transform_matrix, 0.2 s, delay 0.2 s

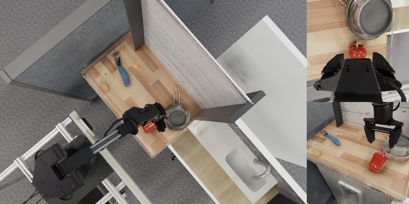R 286 -53 88, -5 -15 -99, -9 -98 15, 55. Camera 287 -34 860, 4 4 -100, 78 -63 1
matrix: 0.994 -0.095 -0.051 0.286 -0.101 -0.984 -0.147 -0.053 -0.036 0.151 -0.988 0.088; gripper: 0.055

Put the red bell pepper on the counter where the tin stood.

matrix: 0.995 -0.095 -0.024 0.255 -0.096 -0.994 -0.058 -0.058 -0.018 0.060 -0.998 0.086; gripper: 0.056
